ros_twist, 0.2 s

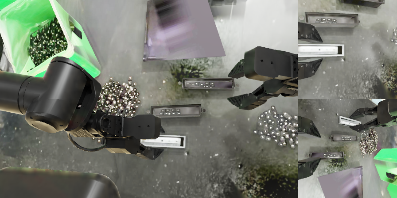R 320 -176 101, -1 64 -77, 100 0 -1, 49. L 200 17 21, -1 -29 -96, -100 1 0, 39. Camera 146 -205 884, 18 28 -94, 5 -96 -27

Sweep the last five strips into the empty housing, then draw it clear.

right_twist: {linear: {x: -0.002, y: -0.001, z: 0.000}, angular: {x: 0.00, y: 0.00, z: 0.00}}
right_gripper: {position: 0.050}
left_twist: {linear: {x: 0.004, y: 0.000, z: 0.009}, angular: {x: 0.00, y: 0.00, z: 0.00}}
left_gripper: {position: 0.040}
